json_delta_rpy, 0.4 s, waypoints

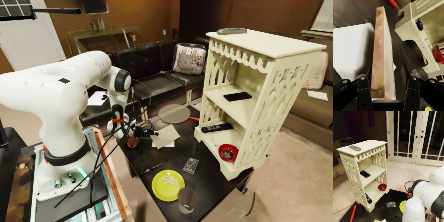R 460 292 69, 86 -37 -36, 6 -62 78, 49. Camera 101 -499 915, 40 70 -59, 86 -51 -2

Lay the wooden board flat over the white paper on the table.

{"arm": {"position": {"x": -1.1, "y": 3.2, "z": -7.4}, "rotation": {"roll": 0.1, "pitch": 0.3, "yaw": -0.1}, "grip": 1.00}}
